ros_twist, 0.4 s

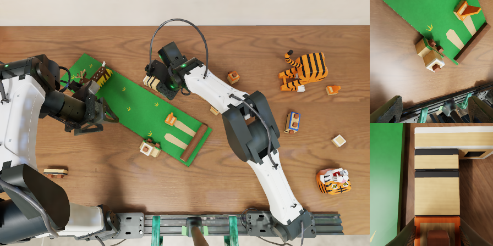R 464 105 24, 23 42 -88, 86 -51 -2, 31. L 270 242 187, -4 -52 -85, 21 -84 50, 58. Camera 65 33 784, 33 -1 -95, -1 -100 0

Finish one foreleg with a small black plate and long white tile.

right_twist: {linear: {x: -0.001, y: -0.001, z: 0.004}, angular: {x: 0.00, y: 0.01, z: -0.01}}
right_gripper: {position: 0.059}
left_twist: {linear: {x: -0.005, y: -0.016, z: -0.010}, angular: {x: 0.08, y: -0.01, z: -0.11}}
left_gripper: {position: 0.059}
